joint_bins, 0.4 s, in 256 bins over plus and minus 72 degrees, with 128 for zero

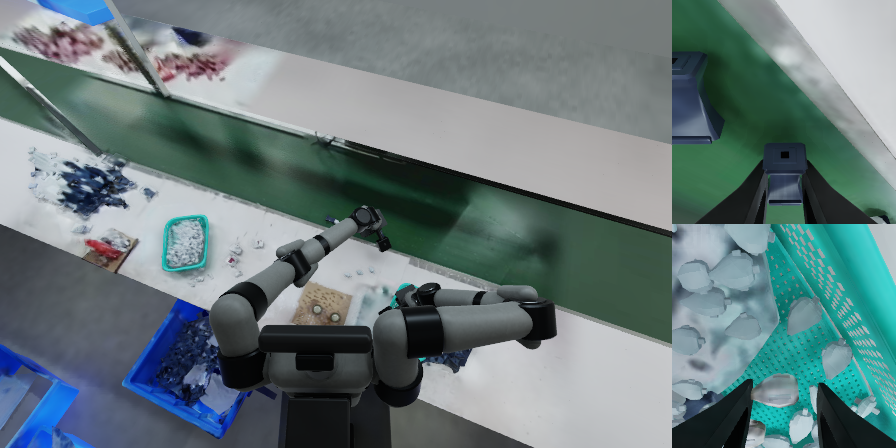R joints -69 74 -112 -120 -21 18 -38, 216 -253 29, 0 0 -100, 89 45 0, 35. L joints -39 -19 -50 -43 -78 -9 -73, 526 -130 18, 23 13 -96, -49 87 0, 19. Camera -136 -44 1198, 50 2 -86, 0 -100 -2

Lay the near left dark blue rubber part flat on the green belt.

128 128 128 128 128 129 129 102 128 127 129 129 127 128 128 122
